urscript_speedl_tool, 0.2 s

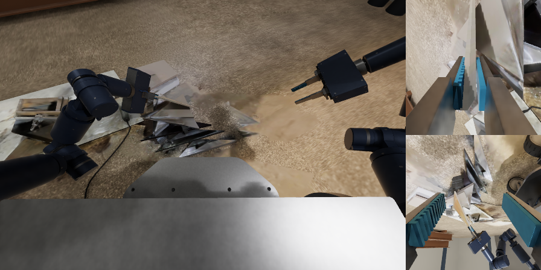R 377 397 370, -64 77 5, -8 0 -100, 58. L -225 488 443, 26 79 55, -29 61 -74, 10. Base. Camera 890, 1 90 44, 100 -1 0

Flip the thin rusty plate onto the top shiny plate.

speedl(in_tool([0.000, 0.000, 0.000, 0.00, 0.00, 0.00]), a=5) # right
rq_move(97) # right
speedl(in_tool([-0.004, 0.056, 0.007, 0.25, 0.02, 0.09]), a=5) # left
rq_move(255) # left
set_base([0.000, 0.000, 0.00])
